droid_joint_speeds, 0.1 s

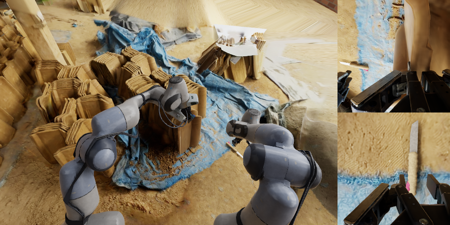R joints -19 21 4 -119 -4 140 -53, 565 -468 83, -1 -2 -100, -64 77 -1, 39. L joints 13 36 -58 -85 21 116 -2, 594 -102 295, 3 -25 -97, 67 72 -17, 9. Camera -52 -12 1113, 66 4 -75, 4 -100 -1

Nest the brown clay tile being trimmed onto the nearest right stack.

[0.01, 0.00, -0.01, 0.00, 0.01, 0.01, 0.00, 0.55, 0.00, 0.01, 0.01, -0.04, 0.01, 0.04, -0.01, 1.00]
